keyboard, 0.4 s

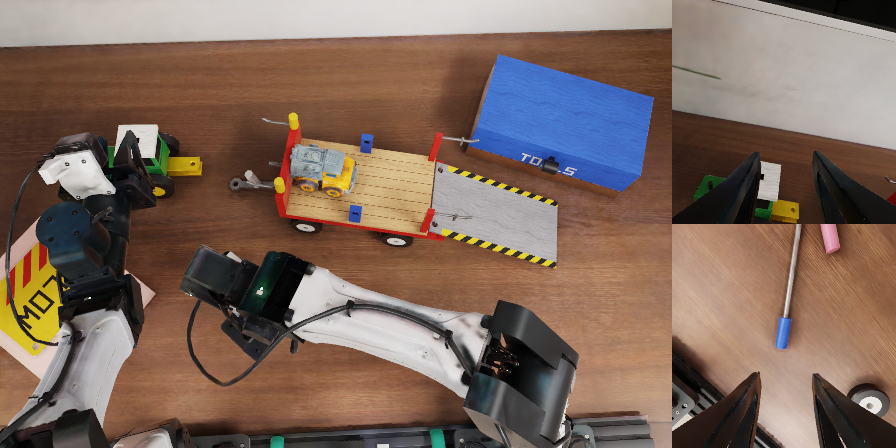R -102 786 155, -19 98 7, 64 7 76, 39. L -291 656 370, -7 8 99, 98 -20 8, 39. Camera 898, 0 93 36, 100 0 0

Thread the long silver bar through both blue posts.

R> a9 f7 s13 e2 l1
